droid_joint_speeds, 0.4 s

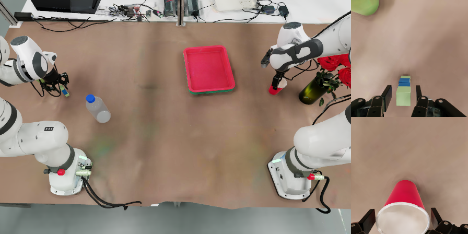R joints -5 9 8 -140 -20 136 -36, 437 -538 74, -16 -22 -96, 83 -55 -1, 88. L joints 8 1 8 -154 -1 156 -17, 391 652 61, 0 0 -100, 57 -82 0, 42. Camera -239 5 1034, 43 2 -90, 2 -100 -1

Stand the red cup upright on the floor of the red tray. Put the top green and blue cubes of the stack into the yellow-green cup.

[0.00, 0.00, 0.00, 0.00, 0.00, 0.00, 0.00, 0.00, 0.00, 0.00, 0.00, 0.00, 0.00, 0.00, 0.00, 0.52]
